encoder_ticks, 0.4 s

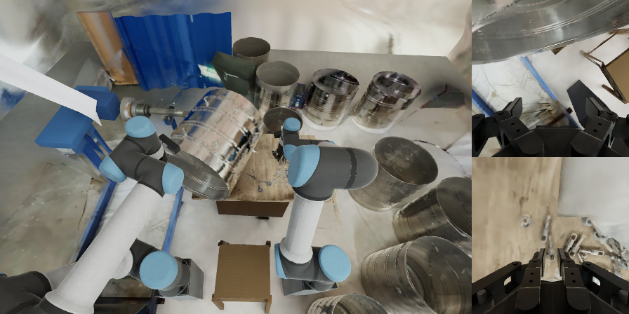R joints -187 -66 110 -134 -90 -13, 569 -240 41, 0 0 -100, 12 -99 0, 18. L joints -205 -117 117 -89 -90 17, 324 310 310, 0 0 -100, -67 -74 0, 85. Camera -126 40 1070, 57 -2 -82, -3 -100 0
-76,1300,3298,519,1025,1898,18,-282,711,3376,1033,1027,2247,85

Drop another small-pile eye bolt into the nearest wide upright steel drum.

-76,1319,3308,491,1025,1895,18,-282,711,3376,1033,1027,2247,85
